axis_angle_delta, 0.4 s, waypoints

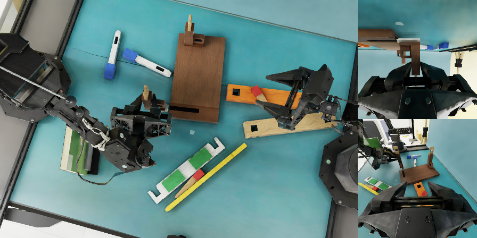R 117 -158 141, 16 93 -33, 98 -17 -1, 65. L 31 129 87, 86 11 -50, -14 99 -2, 24. Camera -206 -21 979, 23 6 -97, 26 -97 0

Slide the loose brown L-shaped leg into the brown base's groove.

right position: 0.0 0.0 0.0
left position: 0.1 -0.1 -0.5; rotation: 0.87 -0.50 0.03 0.8; gripper: 0.0
